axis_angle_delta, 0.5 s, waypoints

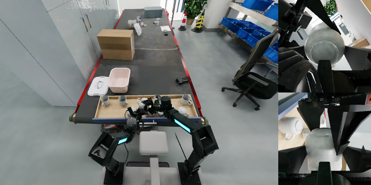R 399 37 243, 40 86 -31, 12 28 95, 73. L 383 46 243, 91 -41 2, 26 55 -80, 76. Camera -66 53 959, 64 3 -77, 1 -100 -3

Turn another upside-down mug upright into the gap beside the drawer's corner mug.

right position: 0.2 0.0 0.0; rotation: -0.44 -0.81 -0.39 1.1; gripper: 3.2
left rotation: -0.91 0.20 -0.36 0.5; gripper: 8.8
